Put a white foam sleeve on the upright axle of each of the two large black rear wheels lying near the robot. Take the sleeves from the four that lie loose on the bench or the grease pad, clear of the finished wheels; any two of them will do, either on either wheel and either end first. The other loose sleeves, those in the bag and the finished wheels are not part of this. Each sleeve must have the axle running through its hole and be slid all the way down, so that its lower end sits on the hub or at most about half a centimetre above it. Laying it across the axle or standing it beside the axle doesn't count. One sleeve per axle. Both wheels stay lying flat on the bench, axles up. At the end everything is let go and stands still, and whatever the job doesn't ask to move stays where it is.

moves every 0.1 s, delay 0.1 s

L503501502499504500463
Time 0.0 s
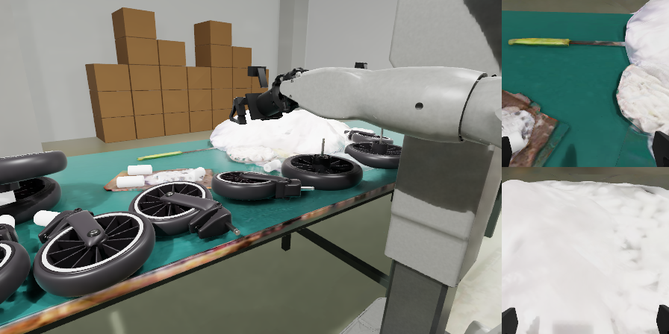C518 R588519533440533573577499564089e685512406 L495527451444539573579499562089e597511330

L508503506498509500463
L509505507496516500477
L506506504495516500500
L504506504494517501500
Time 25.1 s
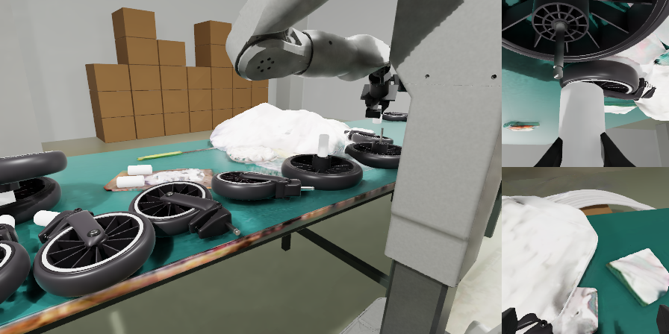C518 R645512573459532586590499543089e694513423 L611529502533574558413500549022e505490406

L502499501
L502499502
L502499501
L502498501
L501499501
hold
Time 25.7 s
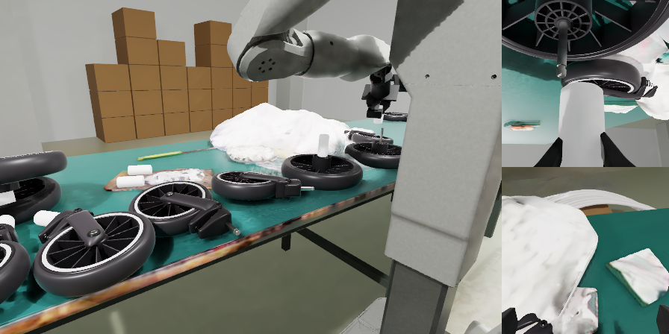C518 R645512573459532586590499543089e694513423 L612529502533574559413500549022e506491407

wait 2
L503500501
L506501501
L509503501
L511504501
L510506500
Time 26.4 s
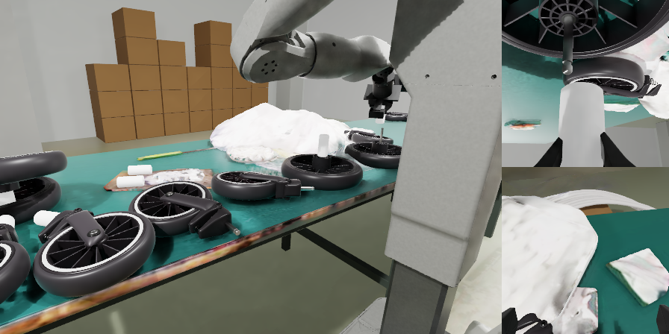C518 R645512573459532586590499543089e694513423 L615529503533574559413499549022e508492408

L509506500
L506506501
L504505501
L502502501
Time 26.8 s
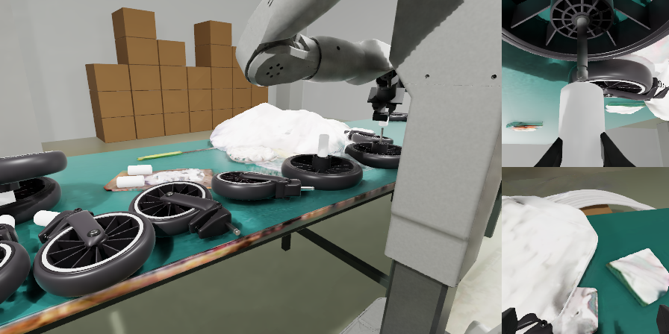C518 R645512573459532586590499543089e694513423 L617531503533574559413500549022e510493409

hold
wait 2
L499502500
L498503500
L498506500
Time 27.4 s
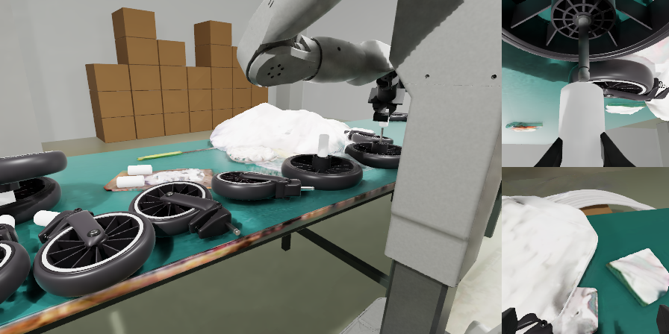C518 R645512573459532586590499543089e694513423 L618532503533574559413499549021e511493409

L498509500
L498513500
L498514500
L498518499
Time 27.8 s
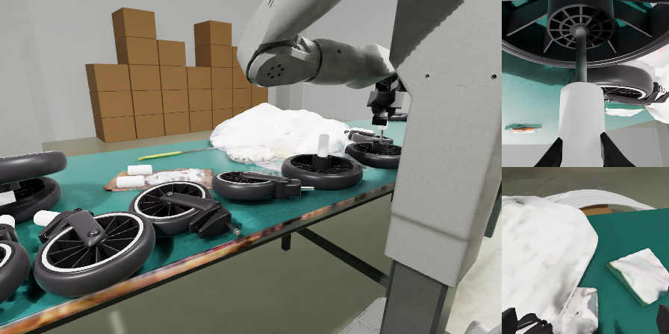C518 R645512573459532586590499543089e694513423 L617536503533574559413499549021e511494408

L498521499e505509490
L499522499e507511489
L500522497
L499516498
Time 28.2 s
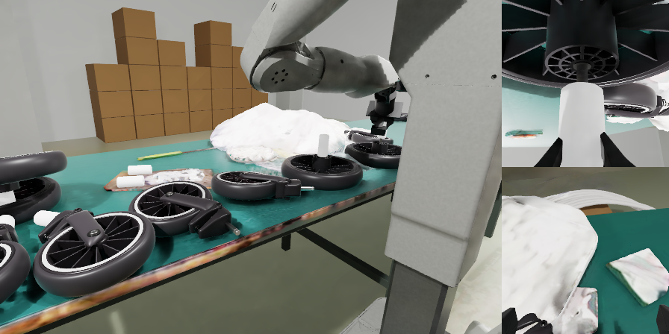C518 R645512573459532586590499543089e694513423 L618544503533574559413500549021e513496406

L498511500
L499506500e504506494
L499502500e504505494
L501502498
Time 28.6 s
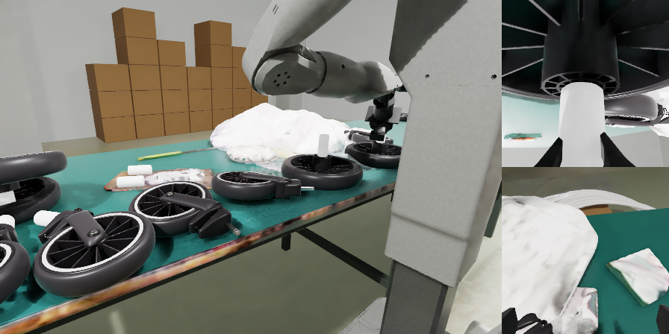C518 R645512573459532586590499543089e694513423 L618546503533573559413499549021e514497405

L499501499
hold
L498501499
L499501499
hold
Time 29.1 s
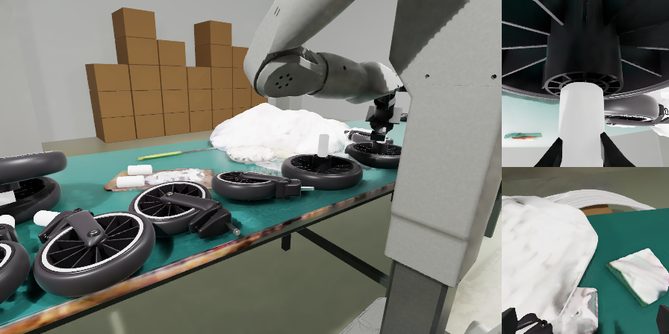C518 R645512573459532586590499543089e694513423 L618546503533573559413499549021e514498404

hold
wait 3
L499501500500500500531
L499501500500500500531
L499500501500500500521
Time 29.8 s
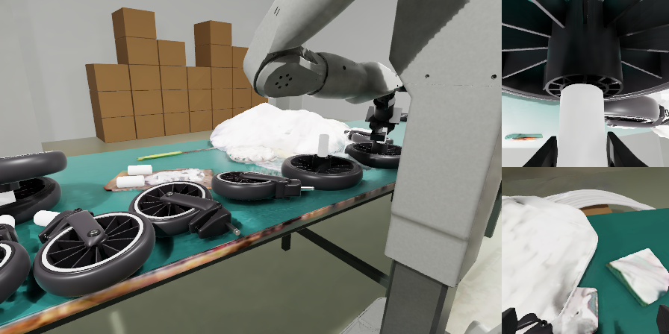C518 R645512573459532586590499543089e694513423 L617547503533574559413499549048e514498404

hold
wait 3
L501494500
L501488500
L499475502
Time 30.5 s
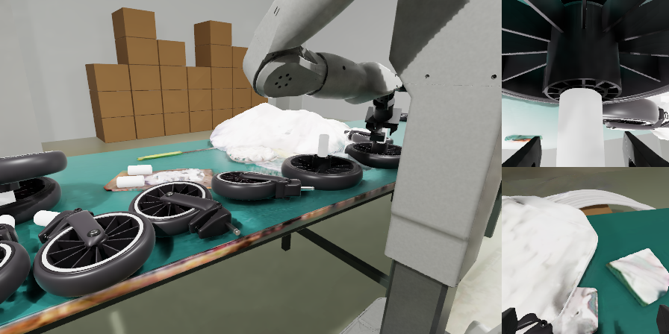C518 R645512573459532586590499543089e694513423 L617547502533575558413500550051e514498404

L497463505
L493460509
L491464510
L492477508
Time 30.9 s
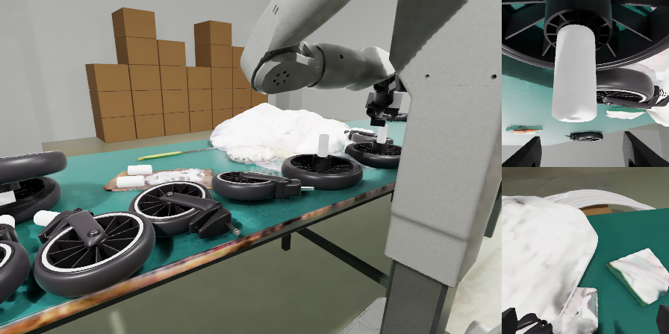C518 R645512573459532586590499543089e694513423 L616532505533574558413500550051e512495406

L493487507e489486512
L495495504e491488510
L496496503
L498498502
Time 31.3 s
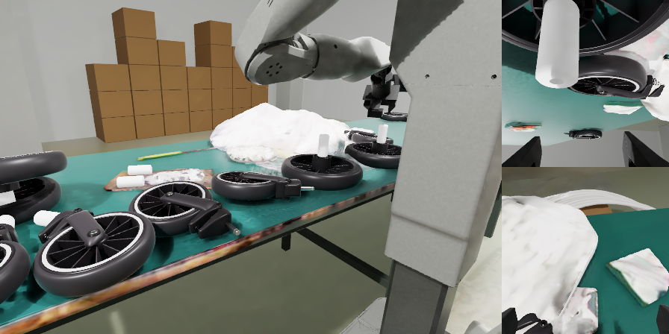C518 R645512573459532586590499543089e694513423 L614529507533574558413500550051e510492409

hold
hold
hold
hold
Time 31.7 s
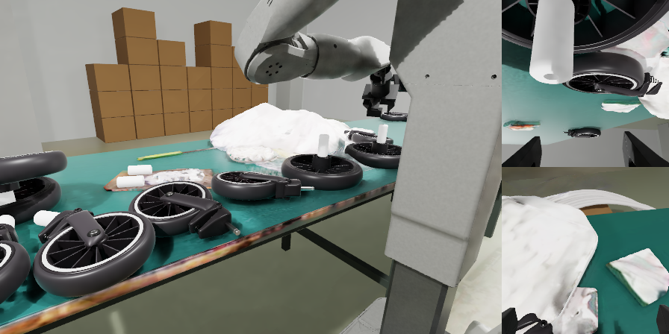C518 R645512573459532586590499543089e694513423 L614529507533574558413500550051e509492409

hold
hold
hold
hold
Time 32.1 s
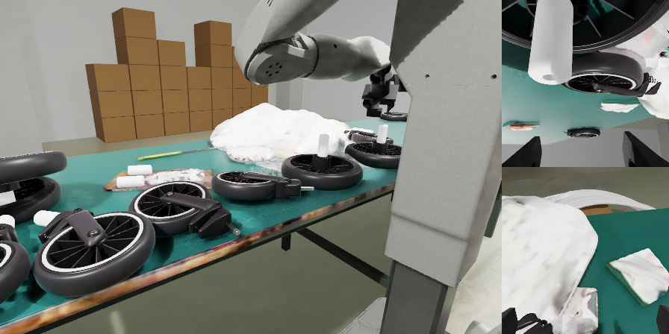C518 R645512573459532586590499543089e694513423 L614529507533574558413500549051e509492409

hold
hold
hold
hold
